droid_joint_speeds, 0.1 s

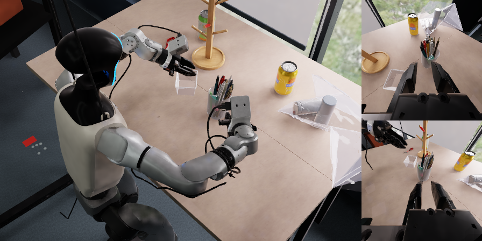R joints -62 -80 55 13 73 7 51, 348 -147 169, 44 80 -40, 87 -49 -1, 18. L joints -57 44 -15 -11 -84 70 27, 368 65 168, 70 -47 -53, -53 -85 5, 28. Camera -222 -687 1069, 37 52 -77, 81 -58 0

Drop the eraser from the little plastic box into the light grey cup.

[0.00, 0.00, 0.00, 0.00, 0.00, 0.00, 0.00, 0.78, 0.34, 0.80, -0.13, 0.16, 0.93, -0.87, -2.11, 0.66]
